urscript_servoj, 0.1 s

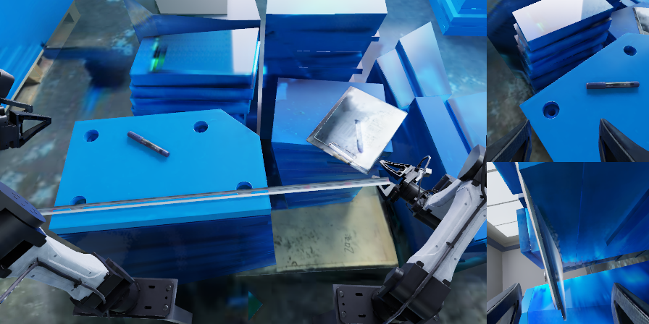R joints -39 166 68 58 -79 60, 400 -389 31, 73 67 -12, -21 5 -98, 71. L joints 53 94 89 -77 53 79, 297 441 415, 69 -42 -60, -51 -86 2, 55. Camera -72 8 888, 50 3 -87, 4 -100 -2
servoj([-0.6838, 2.9014, 1.1872, 1.0107, -1.3836, 1.0558]) # right
rq_move(70) # right
servoj([0.9191, 1.6374, 1.5529, -1.3415, 0.9268, 1.3707]) # left
rq_move(113) # left

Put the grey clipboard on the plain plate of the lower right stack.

servoj([-0.7467, 2.7424, 1.1622, 0.6802, -1.4124, 0.7054]) # right
rq_move(68) # right
